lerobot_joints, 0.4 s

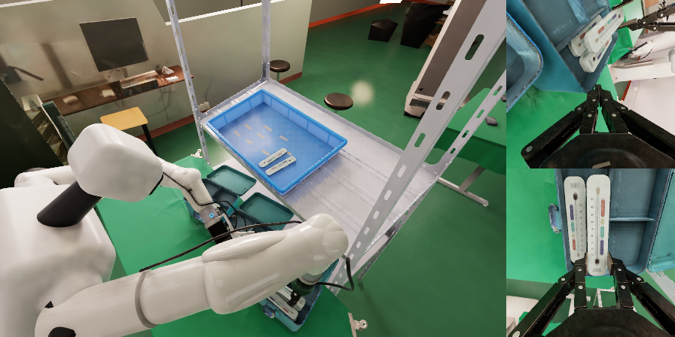R joints 140 -60 -152 23 -31 -86 -31, 453 -402 162, 2 4 -100, 98 21 3, 30. L joints -97 81 82 -67 65 43 -101, 364 -271 139, -4 -87 -49, -31 -45 83, 0. Camera 178 -517 1047, 44 54 -72, 77 -64 0
{"right_j1.pos": 139.9, "right_j2.pos": -60.1, "right_j3.pos": -151.8, "right_j4.pos": 23.4, "right_j5.pos": -30.7, "right_j6.pos": -85.7, "right_j7.pos": -30.7, "right_grip.pos": 31, "left_j1.pos": -97.0, "left_j2.pos": 80.9, "left_j3.pos": 81.8, "left_j4.pos": -66.6, "left_j5.pos": 64.7, "left_j6.pos": 42.7, "left_j7.pos": -101.2, "left_grip.pos": 0}

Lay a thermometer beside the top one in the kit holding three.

{"right_j1.pos": 139.6, "right_j2.pos": -59.5, "right_j3.pos": -151.8, "right_j4.pos": 26.3, "right_j5.pos": -30.9, "right_j6.pos": -83.0, "right_j7.pos": -29.8, "right_grip.pos": 19, "left_j1.pos": -97.1, "left_j2.pos": 80.7, "left_j3.pos": 82.3, "left_j4.pos": -66.7, "left_j5.pos": 65.0, "left_j6.pos": 42.5, "left_j7.pos": -101.5, "left_grip.pos": 0}
